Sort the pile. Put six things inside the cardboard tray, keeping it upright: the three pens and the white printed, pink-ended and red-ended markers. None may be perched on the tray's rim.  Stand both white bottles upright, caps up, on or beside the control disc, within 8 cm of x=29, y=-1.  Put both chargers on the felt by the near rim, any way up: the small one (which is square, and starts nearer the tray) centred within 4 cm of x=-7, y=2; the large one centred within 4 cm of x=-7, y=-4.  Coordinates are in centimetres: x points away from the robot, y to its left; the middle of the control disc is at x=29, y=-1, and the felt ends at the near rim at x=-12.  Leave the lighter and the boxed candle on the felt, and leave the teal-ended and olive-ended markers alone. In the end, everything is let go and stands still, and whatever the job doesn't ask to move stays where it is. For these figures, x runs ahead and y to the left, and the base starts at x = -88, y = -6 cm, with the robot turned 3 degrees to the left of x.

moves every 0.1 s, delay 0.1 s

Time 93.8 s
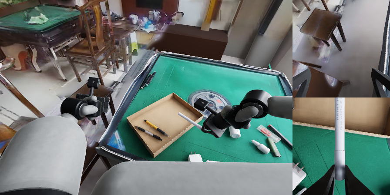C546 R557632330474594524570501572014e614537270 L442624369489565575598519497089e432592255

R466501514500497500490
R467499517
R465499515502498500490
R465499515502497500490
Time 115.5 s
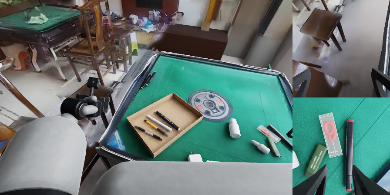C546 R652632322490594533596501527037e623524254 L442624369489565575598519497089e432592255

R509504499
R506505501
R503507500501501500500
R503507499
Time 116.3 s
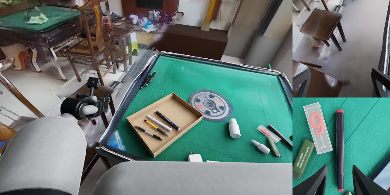C546 R655637321490594534596501526037e623529253 L442624369489565575598519497089e432592255

R502500500
R502498502
R501498502
R501499501
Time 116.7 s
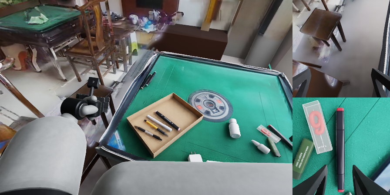C546 R655637321490594534596501526037e623530253 L442624369489565575598519497089e432592255

R502499501
R502499501
hold
hold
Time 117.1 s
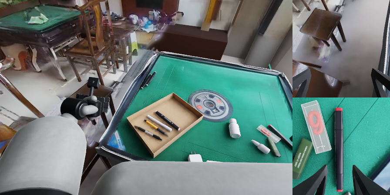C546 R656637321490594534596501526037e624531253 L442624369489565575598519497089e432592255

hold
R498511501
R497524501499499500500
R496528498
R497525493
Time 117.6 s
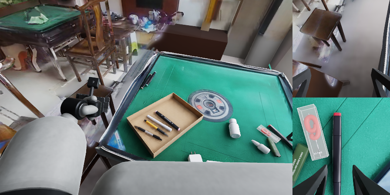C546 R655643323490593535596500528037e624536252 L442624369489565575598519497089e432592255

R499514496
R501506499
R501502499500501500464
R501499499500501499464
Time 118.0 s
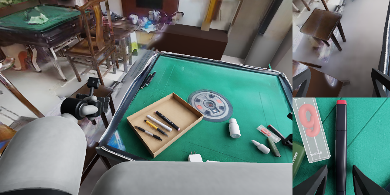C546 R655647322490593534596501528023e624542252 L442624369489565575598519497089e432592255

R501499500500500499478
R501499500500500500487
R500499500500501500487
R500499499499501500487
R500494500
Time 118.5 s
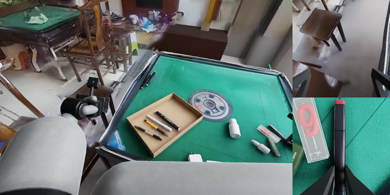C546 R655647322490594534596500527014e624541252 L442624369489565575598519497089e432592255

R500489500
R500479501
R500472503
R502465504
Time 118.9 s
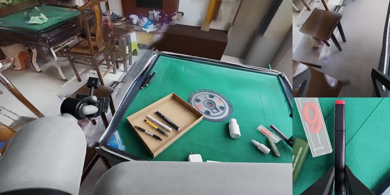C546 R654642321489594532596502527014e624535253 L442624369489565575598519497089e432592255

R502462504
R501475504
R501488504
R498498502
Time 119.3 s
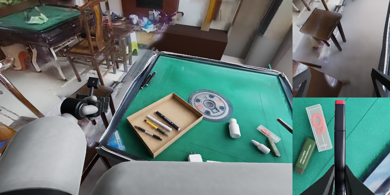C546 R656632322491594533596500527014e623526253 L442624369489565575598519497089e432592255

R497501500
R497501500
R497501500
hold
hold
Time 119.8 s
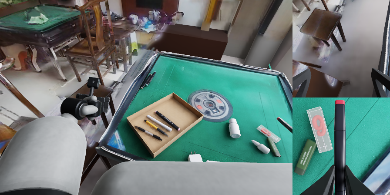C546 R655632322490594533596500527014e623526253 L442624369489565575598519497089e432592255

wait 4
R486499504501498500490
R471499508
R466499510500497500490
R471494513500497499490
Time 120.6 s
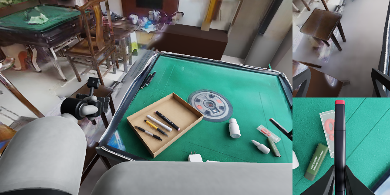C546 R645634323488594533596502529014e623525253 L442624369489565575598519497089e432592255

R470494513501497499490
R467495513501497500490
R467496512500497499490
R467496513500497499490
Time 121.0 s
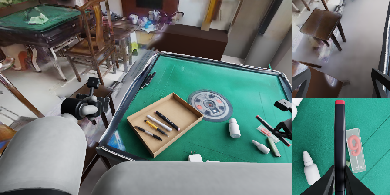C546 R633634327488594532595501532014e623526253 L442624369489565575598519497089e432592255

R465495515501496500490
R467496514501496499490
R468497512501497499490
R467496513501497499490
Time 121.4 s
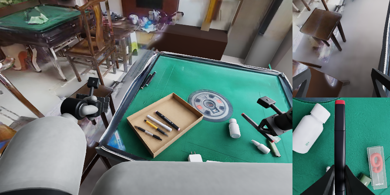C546 R618634332486594532593502536014e623531253 L442624369489565575598519497089e432592255

R467496513501496499490
R466495515502496499490
R467496514501497499490
R466496514501497499490
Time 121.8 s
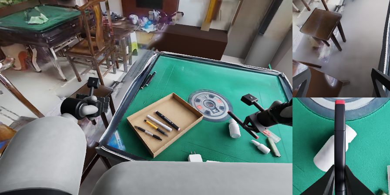C546 R606634335485594531592502540014e623538254 L442624369489565575598519497089e432592255

R466495515502496500490
R466495515502496500490
R467496514501497499490
R465496514501497499490
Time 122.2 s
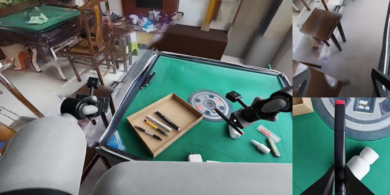C546 R591633341484594531590501544014e621550257 L442624369489565575598519497089e432592255

R464496514501497500490
R465495514502497500490
R466496515502497499490
R468497513501497499490e481528515
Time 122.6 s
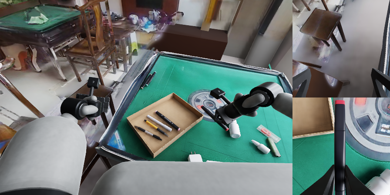C546 R576633345482593531588501548014e616561263 L442624369489565575598519497089e432592255

R468497514500497499490e479527516
R468497514501498499490
R468498514501498499490
R467498513501497499490
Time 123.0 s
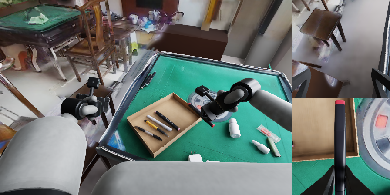C546 R564632349481593530586502551014e609570268 L442624369489565575598519497089e432592255

R468498514
R469497514501498499490
R468499513501497499490
R468502513500497499490
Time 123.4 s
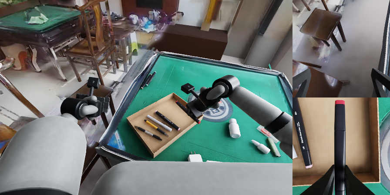C546 R548633354479593529584501555014e599576276 L442624369489565575598519497089e432592255

R470503512500498499490
R484500509e482509508
R496508506e490507501
R500516503
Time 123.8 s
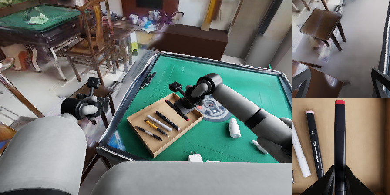C546 R540633358479593530582500557014e592578281 L442624369489565575598519497089e432592255

R500521500
R498517499
R500512501
R502510502
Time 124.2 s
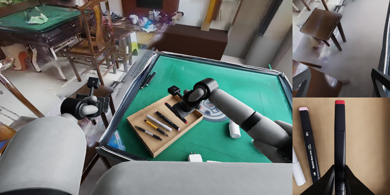C546 R539640358480593529583500556014e591580281 L442624369489565575598519497089e432592255

R502509501
R503509500
R503508501
R503508500e497506496
